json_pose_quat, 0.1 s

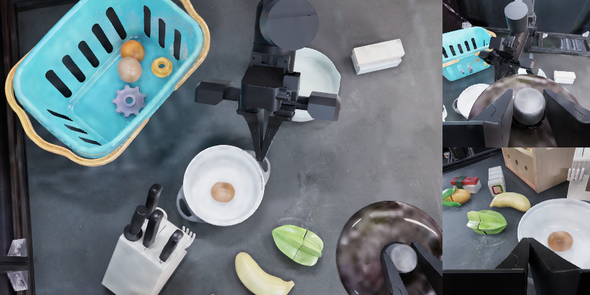R 55 -110 96, 24 85 -47, 92 -36 -17, 0. L -30 53 284, 14 -90 -41, -99 -15 0, 24. Camera 142 27 764, -5 -22 -97, -98 18 1
{"right": {"position": [0.055, -0.110, 0.096], "rotation": [0.349, -0.732, -0.445, -0.380], "gripper": 0.000}, "left": {"position": [-0.030, 0.053, 0.284], "rotation": [0.352, 0.638, -0.548, 0.411], "gripper": 0.024}}

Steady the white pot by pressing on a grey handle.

{"right": {"position": [0.045, -0.118, 0.075], "rotation": [0.320, -0.684, -0.511, -0.410]}, "left": {"rotation": [0.352, 0.638, -0.547, 0.411], "gripper": 0.019}}
